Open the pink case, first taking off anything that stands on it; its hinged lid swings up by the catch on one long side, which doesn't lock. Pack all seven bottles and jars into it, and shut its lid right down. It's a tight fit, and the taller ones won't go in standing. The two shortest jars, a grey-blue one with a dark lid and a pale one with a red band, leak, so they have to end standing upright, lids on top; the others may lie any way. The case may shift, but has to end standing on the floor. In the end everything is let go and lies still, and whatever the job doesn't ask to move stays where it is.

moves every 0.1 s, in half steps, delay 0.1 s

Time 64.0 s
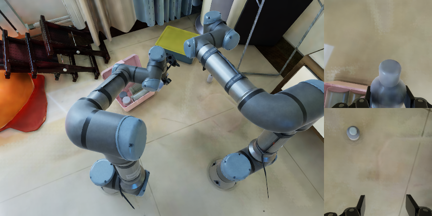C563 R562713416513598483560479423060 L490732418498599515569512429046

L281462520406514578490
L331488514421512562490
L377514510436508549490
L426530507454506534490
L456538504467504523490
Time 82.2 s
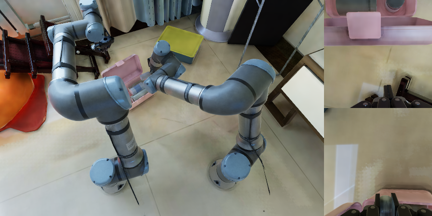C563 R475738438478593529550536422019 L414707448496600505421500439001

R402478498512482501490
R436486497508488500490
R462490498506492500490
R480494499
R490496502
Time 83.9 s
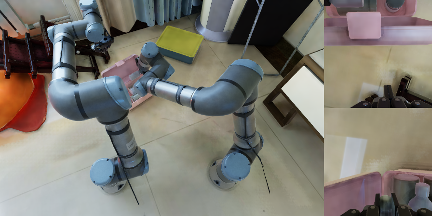C563 R463736438475591532556541428019 L414707448496600505421500439001

R494576500
R494574500
R496570498
R498560498
R500552498
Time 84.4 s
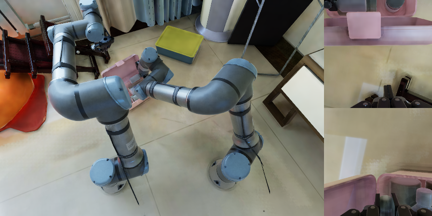C563 R462746438475591532556541428019 L414707448496600505421500439001

R500536498498500500514
R500524498498500500508
R500516498498500500508
R502510498500500500508
R502506498
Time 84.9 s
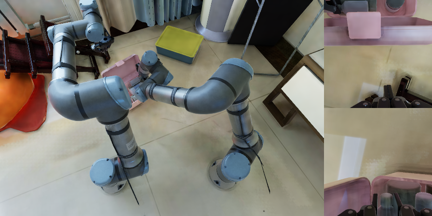C563 R461750438475591532556541428027 L414707448496600505421500439001

R502506500
R502504500
R502504500
R502504498
R502504498
R502504498
R502504498
R502504498
R502504498
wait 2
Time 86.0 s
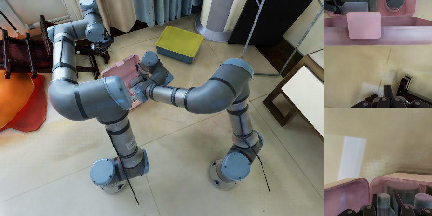C563 R462750438475591532556541428026 L414707448496600505421500439001

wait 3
R498482502 L512512503
R498462502 L522524505
R516434491500500500507 L538548510
R533404481500500500507 L549572512
R570388459500500500522 L545586512
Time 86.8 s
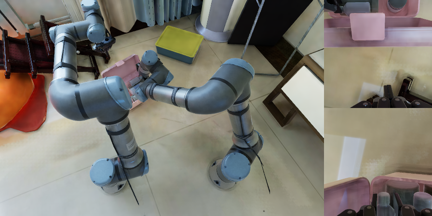C563 R462746437475591532556541428026 L417710449496600505421500438001

R605380441500500500522 L538590510
R632376426500500500531 L526580505
R648376417500500500530 L516568503
R650380415500500500529 L508548500
R646386417500500500528 L504532500
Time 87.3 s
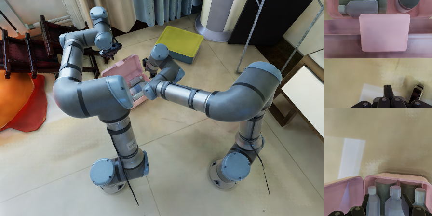C563 R479728427475591532557540428063 L421721450496600505421500438001

R630400426500500500522 L502520500
R613414435500500500520 L502512500
R588432450500500500512 L502508500
R568448461500500500511
R545466474
